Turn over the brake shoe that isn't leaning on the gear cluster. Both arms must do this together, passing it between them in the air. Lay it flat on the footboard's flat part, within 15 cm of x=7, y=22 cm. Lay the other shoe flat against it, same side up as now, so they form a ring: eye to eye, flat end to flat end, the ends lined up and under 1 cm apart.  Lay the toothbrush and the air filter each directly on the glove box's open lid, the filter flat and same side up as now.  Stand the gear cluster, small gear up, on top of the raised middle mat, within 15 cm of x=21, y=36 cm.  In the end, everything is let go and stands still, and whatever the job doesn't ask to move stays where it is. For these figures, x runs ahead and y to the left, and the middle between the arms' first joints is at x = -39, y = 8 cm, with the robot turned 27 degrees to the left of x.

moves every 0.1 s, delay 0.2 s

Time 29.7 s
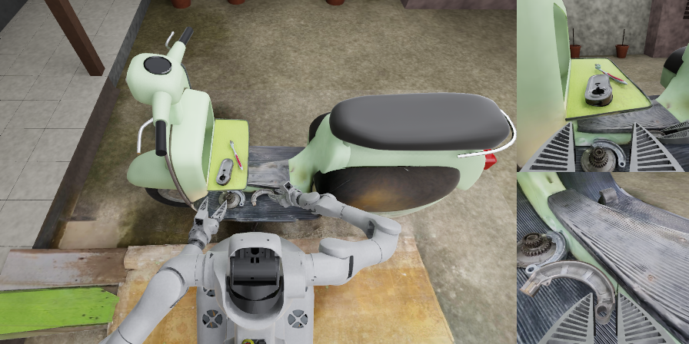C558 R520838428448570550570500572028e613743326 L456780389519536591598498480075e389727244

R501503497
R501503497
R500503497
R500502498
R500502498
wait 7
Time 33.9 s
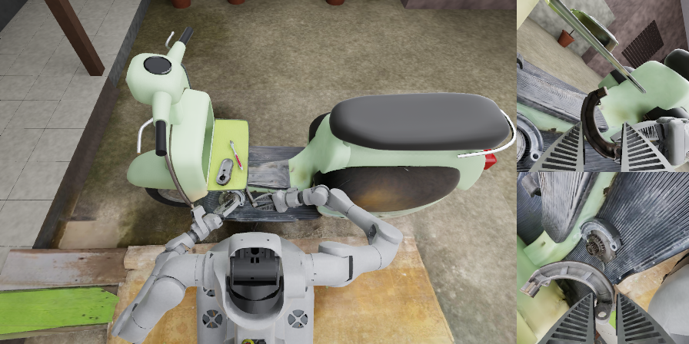C558 R499814402416553516531569434028e609750318 L475806401569510572555428457049e394754269

R495505476485514514490e456557434 L506503515503501490500
R494508472483515516490e454547434 L506503515503501490500
R491507474484513515490 L506503514503501490500
R492498483488512513490 L506503514502501490500
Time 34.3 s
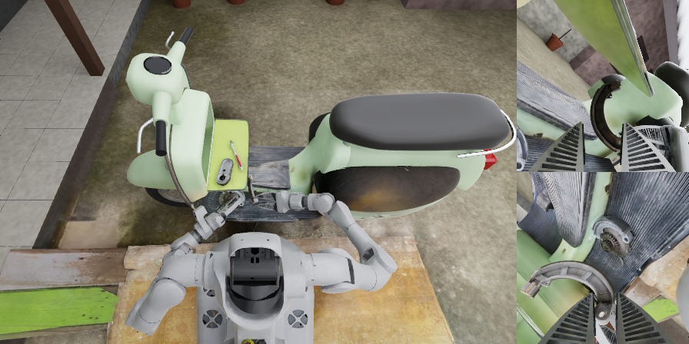C558 R499811400413541526507563422028e600764301 L478808405571497571544423454049e399762276

R495495491492510510490 L504502512502500493500
R496497493494507507490 L503500509502500495500
R499498498497503504490 L502499505
R500498500e492503496 L500499503
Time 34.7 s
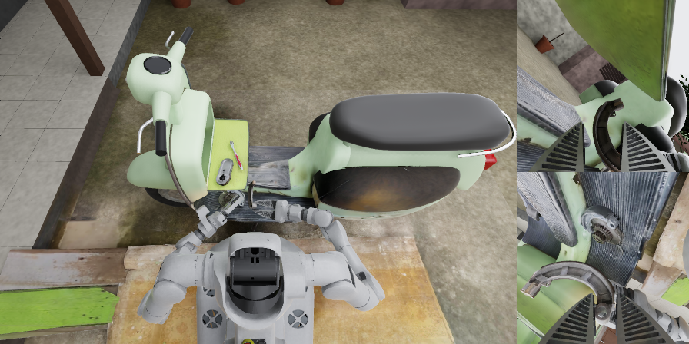C558 R497810395412533533488552416028e589771287 L480810409571488570535420451049e403767283

R501497502 L500498501
R501497502
R501498502
R501498502
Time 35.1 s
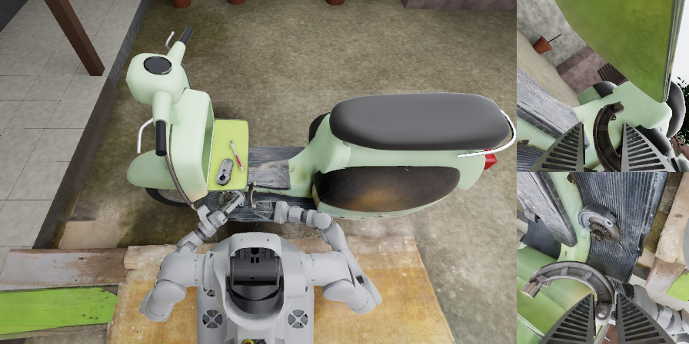C558 R497810394411532533487551415028e587772285 L480810409571487570534420451049e404768284

R501498502
R502498502
R502498502
R501498502
R501498501
R501498501
R501498501
R501498501
R501498501500501500505 L503500503
L507501505
L513502509
R501501503 L518504511500499501500
R501501503e492504500 L518504511
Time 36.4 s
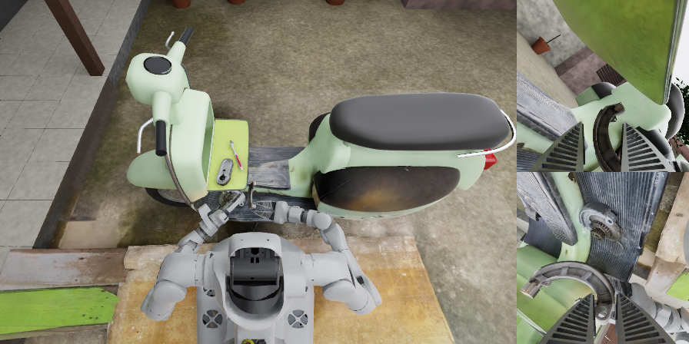C558 R497809394411532533487551415028e586772284 L483809411571487570533420451049e406769286

R501500502e491504500 L518505509
L514505507
L510504505
L505504502
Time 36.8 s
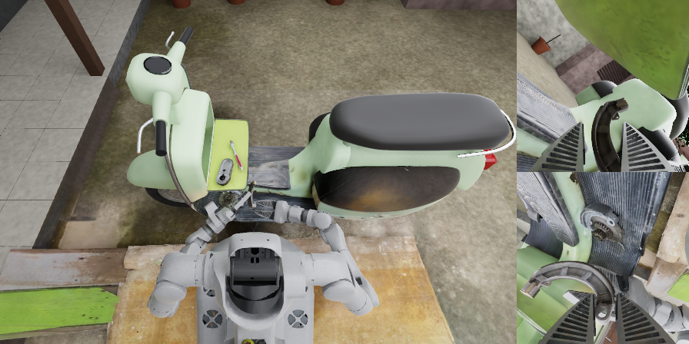C558 R497809395411532534486551415028e585773284 L491810415570487570534420451049e409771289

L503504500
L501504500500500501495
L500504500500500501495
L500503500500500501489
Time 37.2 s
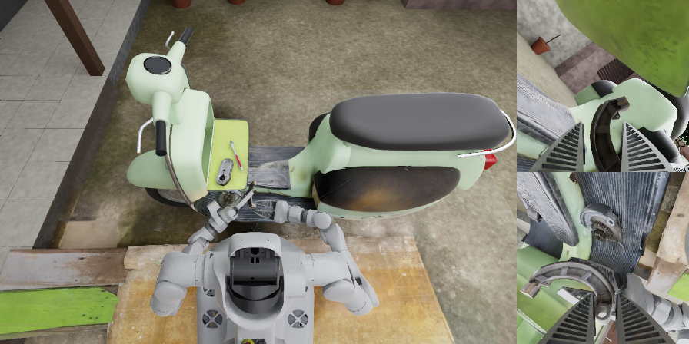C558 R497809395411532534486551415028e585773284 L492810416570486570534420451046e411772290

L501503499500500501489
L501503499500500501489
L500503499500500500489
L500502498500500500489
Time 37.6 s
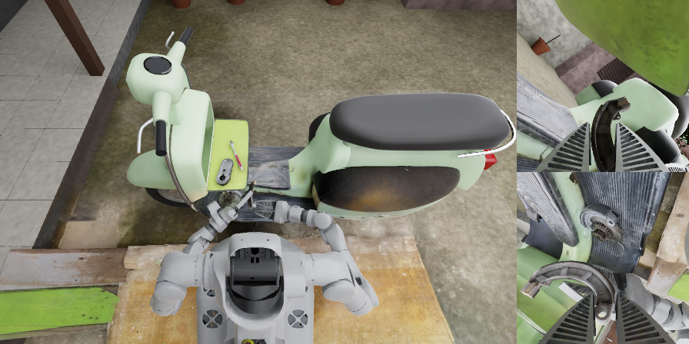C558 R497809395411532534486551415028e585773284 L492811416570487570535421450029e411772290

L501502499500500500489
L501502499500500500495
L501501498500501500495
R500500500500500500517 L501501498499501501495
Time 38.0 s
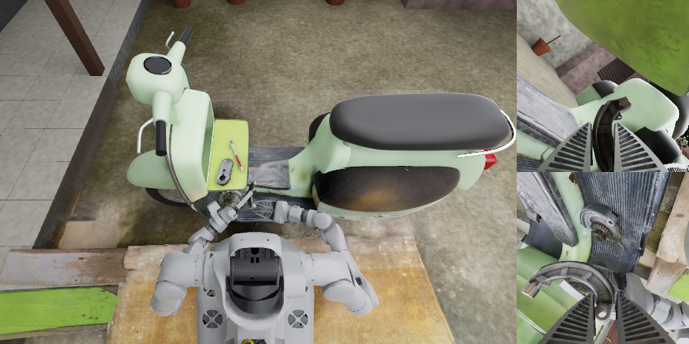C558 R497810395411532533486551415028e585773284 L492811416569486571535420450028e411772290

R500500500500500500517 L501502498499501501505
R501500500500500500511 L500502498
L500503498
R506501499 L500503499
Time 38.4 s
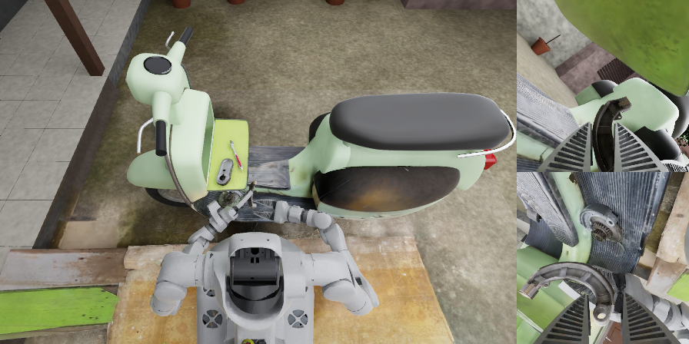C558 R497810395411532534486551415043e585773284 L492811416570487570535421450028e411772290

R511501498 L500503499
R519501496 L500503499
R525502495 L500503499
R519501495 L500503499
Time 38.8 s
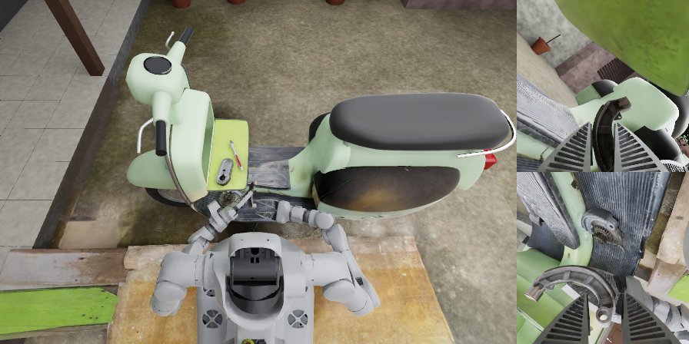C558 R502810395412533534486551415044e585773283 L492811416570487570535421450028e411772290

R510499496 L500502499
R503498497
R500498498
R499498499
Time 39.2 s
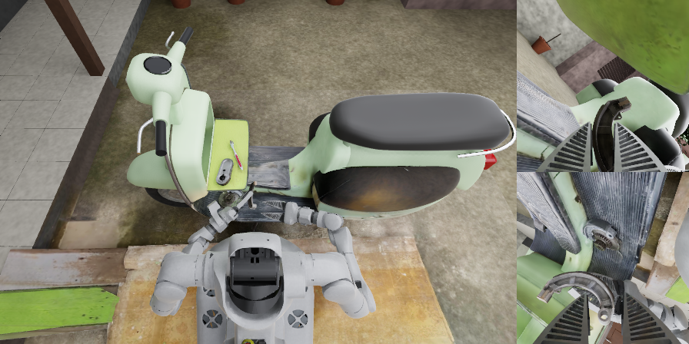C558 R509811394412533534486551415044e582774283 L492811416570487570535420451028e411772290

R499498499
R498497499
R498497499
R499497499
R499498499
R498498499
R498497499
R498497499
R499498499
R499498499
R499498499
R500498499503499499500 L501501500500499501500
R501498500505498497500 L501502500500499503500
R505499501510497493500e520492500 L503502500500498506500
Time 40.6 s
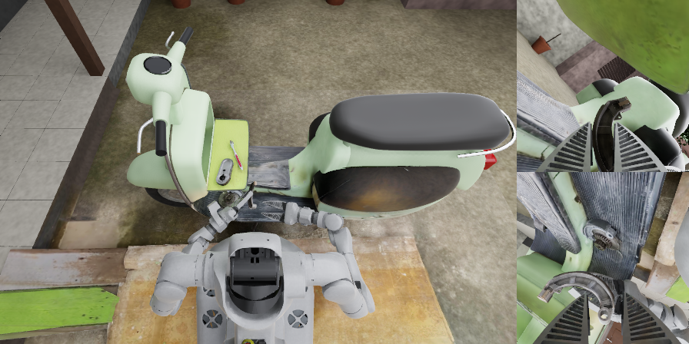C558 R509811394412533534486552415044e582773283 L492812416570488570536420451028e410772289

R507499502514496490500e526489499 L503502501501497509500
R507502497515495487500 L504503500501496510500
R506501497515495487500 L505503499500496510500
R507499499516495488500 L507503498500497510500
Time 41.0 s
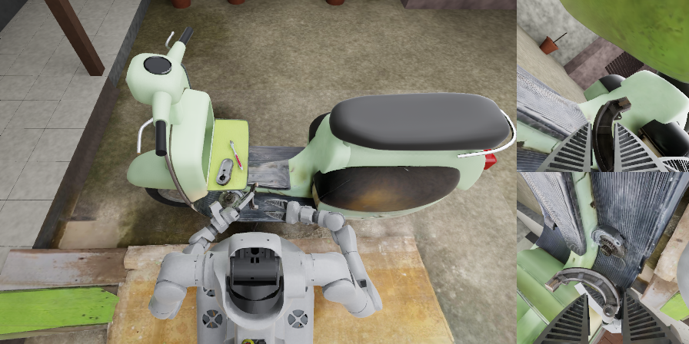C558 R512812395415538537498566425044e588771283 L493815416568497573547425453028e410771286

R507499500516495488500e513492495 L507503498500497510500
R507499500516495489500e512492494 L506503499500496510500
R508500498515495488500 L506502499500496510500
R507500498515496488500 L506502499500497510500
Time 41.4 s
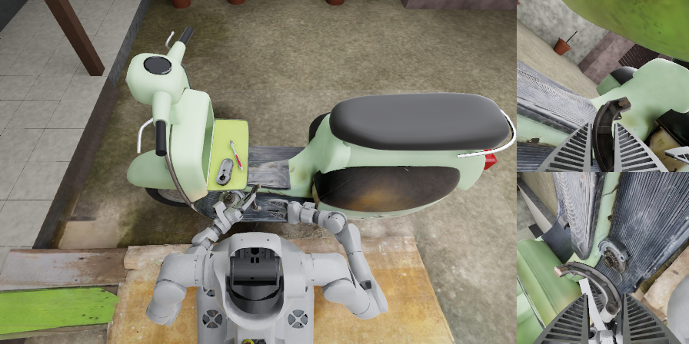C558 R516812397421544542514581443044e591769281 L496818416564508576560433457028e410770281

R505499498516495488500 L507503499500497510500
R504500498515495489500 L508504498500497510500
R505499499515495489500 L508504498500497510500
R506500498515495488500 L508504499499497510500
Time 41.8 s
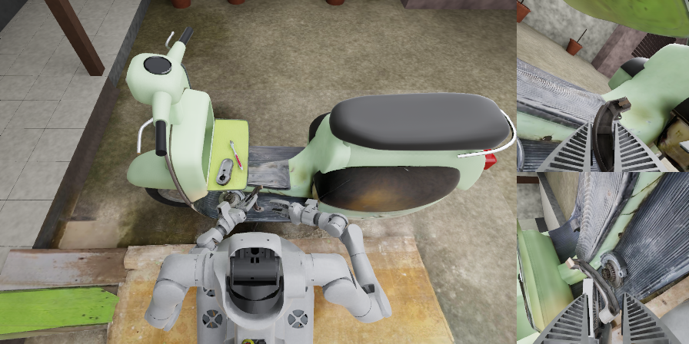C558 R520813398427548549532587463044e592768277 L497820416558518579572443460028e410770279

R506500498515495488500 L507504499499497510500
R505500497514494488500 L507505500498497509500
R506500497512492488500 L507507500497497509500
R507500497511491487500 L507507501497497509500
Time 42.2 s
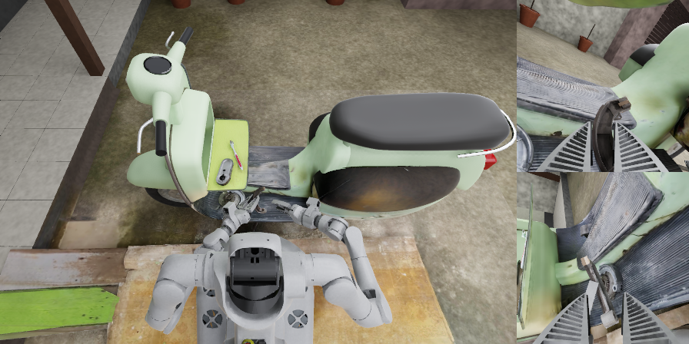C558 R524813399432549555550585486044e592767274 L499824415551528581582454465028e412770278

R509500498512490486500 L506506504497496509500
R509500498512490486500 L505506505497496509500
R509501498511490486500 L506506504497496509500
R509501498511491486500 L506506504497496509500
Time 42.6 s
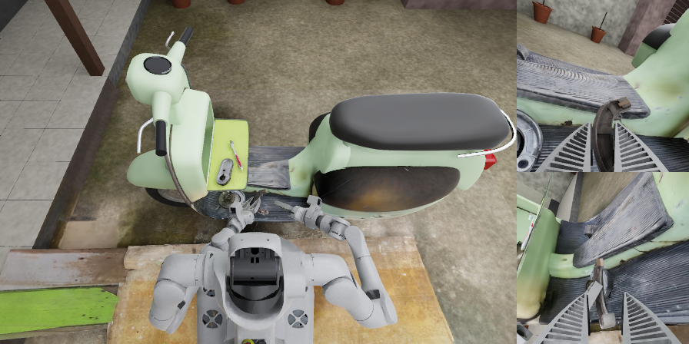C558 R529813400435552556566574508044e596764274 L500829415541540582589464472028e415772279

R510501499511491486500 L506506505496497508500
R510500500511491486500 L505506506496497508500
R511500500511491486500 L506505505497496509500
R510500500511491486500 L507505505497496509500e524508510
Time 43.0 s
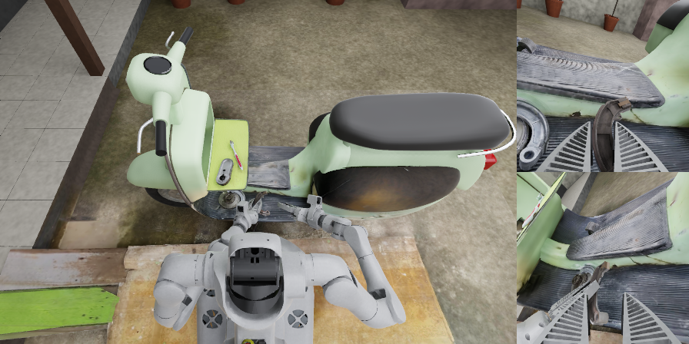C558 R533813400439556557578556528044e601760273 L501834416531550581595475479028e421775282

R510500500511491486500 L506507505496496509500
R510500500512491487500 L506509504496496509500
R510501500512490487500 L506508505497497508500
R509501499511491487500 L505509505497497508500
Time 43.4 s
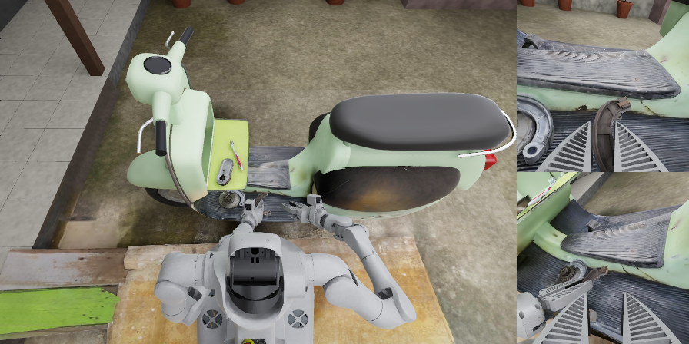C558 R538813401443558559582534546044e606754272 L503838417518558579598488486028e430778287

R509500500510492487500 L505510505496496509500
R505500498508493490500 L505514504497497507500
R503500498506495493500e502496496 L505518504499498504500
R501500499502498497500e499500497 L503518503
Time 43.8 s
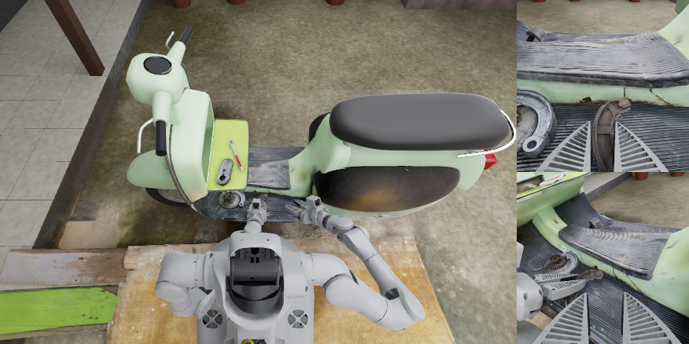C558 R543813401447559561580511559044e610750270 L504844418508564576600499491028e438779292

L503514503
L502507503
L502502503
L501502501
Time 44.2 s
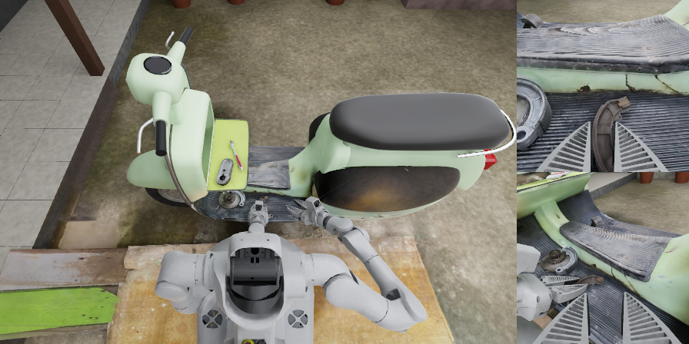C558 R543814401447559562579508560044e610749269 L504851418505564576600500492028e440779294

L501502499
L501501499
L501501499
L501501499
L501501499
L501501499
L501501499
L501501499
L501501499
L501501499
L501501499
L501501499
R498501501 L501501499499501500518
R496501502 L501501499499501500518
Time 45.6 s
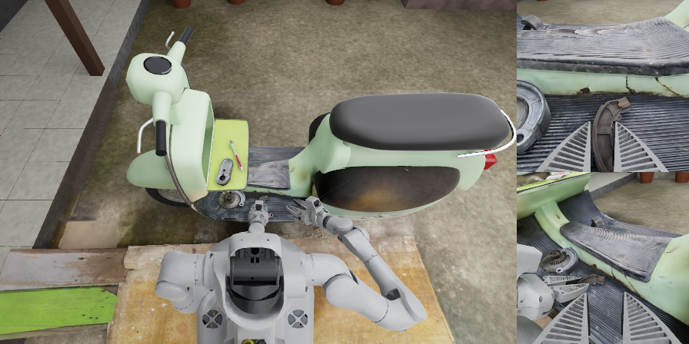C558 R543813401447559561579508560044e610749269 L504851419506564577600500492028e440779295

R490504502 L501498500500500500511
R486505504 L501495502
R485504506501500501500 L501487500
R485503508 L501479498
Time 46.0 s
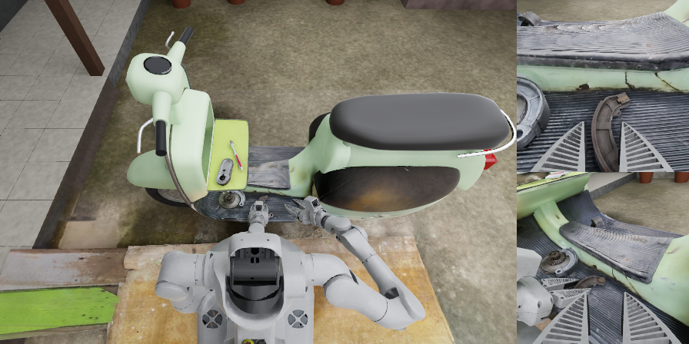C558 R540815402448559562580508560044e610751271 L504852418506565576600501492044e440779294

R481504511 L495470492502501499500
R477505514502501500500 L489464487503501498500
R470508518 L474466479505502497500
R463510521501502500500 L463468475506503497500
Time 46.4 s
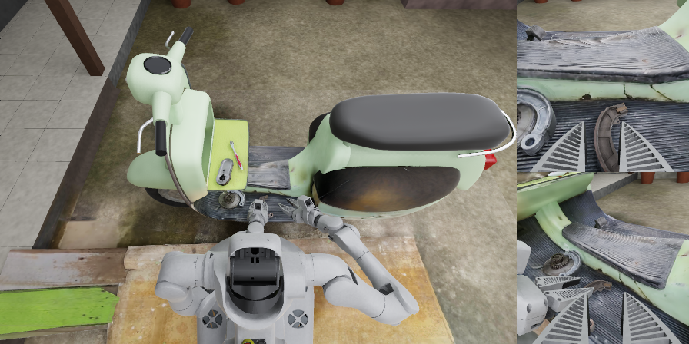C558 R531817405447558562580509560044e606756276 L503840416507563577600500491044e435778289

R460508526502502501500 L458470471507504497500
R458507528503502501500 L458469470508505497500
R457511528503502500500 L459470468507505498500
R454513528503501500500 L461471467505505499500e456460455
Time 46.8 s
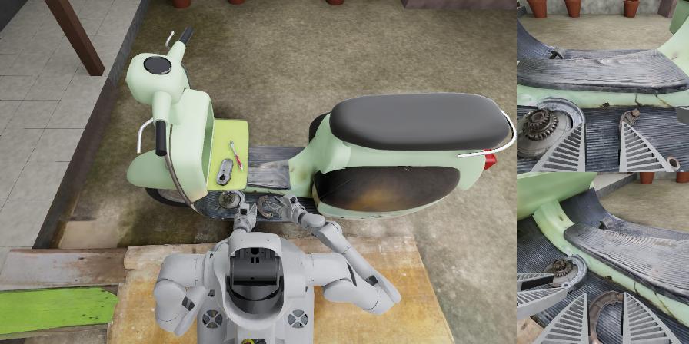C558 R515823412448557564581508558044e597766284 L486827406514554583599497485044e418771273

R453516529503500499500 L462471467503504500500e462457458
R452518529504500498500 L463472466501504501500
R452517528504500498500e454516523 L466472467500504501500
R452515527504501499500e454512522 L469473468500504501500
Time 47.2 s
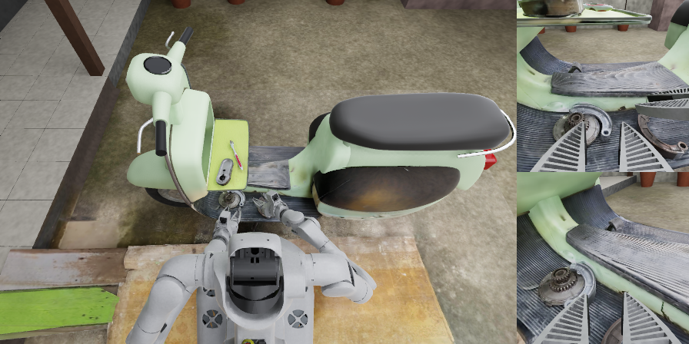C558 R496833421450557566581504558044e582774294 L468815395518550585598499480044e401755258

R461511519 L479480475
R474506514502500500500 L488488481
R487501508 L495493490
R494499503 L500496496
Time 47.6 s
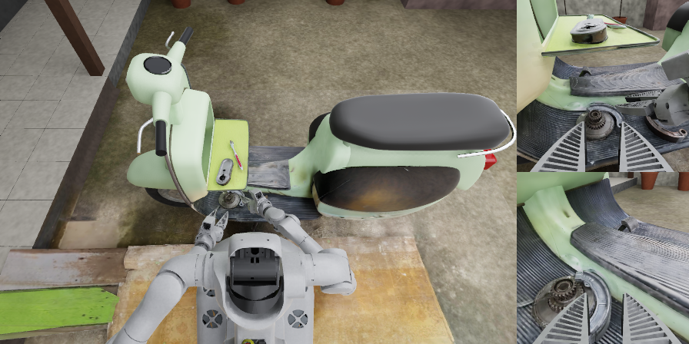C558 R482839429452555568582501557044e569778301 L457807386520550584597500477044e393739248

R498499501 L502496501
R498499500 L502495502
R498499500 L502495502
R498499500 L502495502
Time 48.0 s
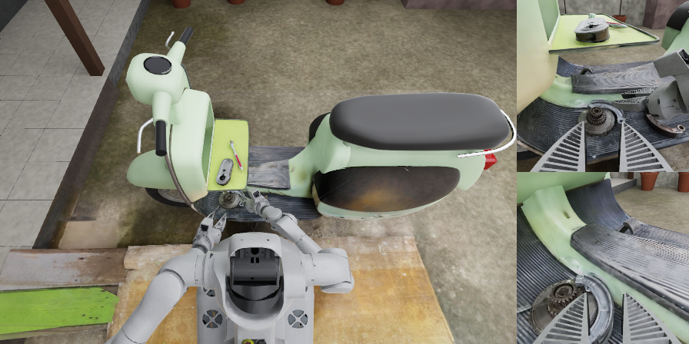C558 R481838430452555568582501557044e567778302 L457808384520551584597500477044e392736246

R498499500 L502495502
R498499500 L502495502
R498500499 L501496501
L500498501
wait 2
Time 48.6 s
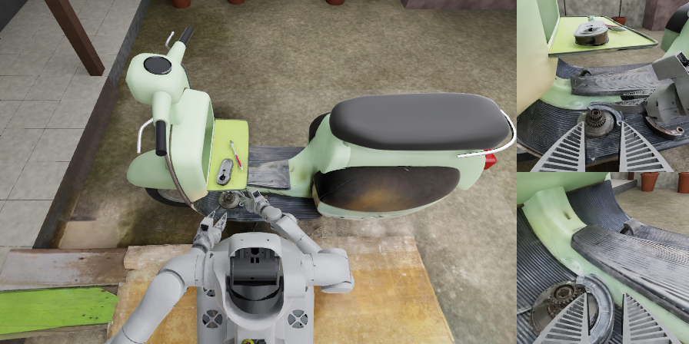C558 R480838430452555568582501557044e567778302 L457807385521550584597499477044e392736246

hold
R498504501
R497508504
R495514508501499501500
R493518510
R495518509501499500500
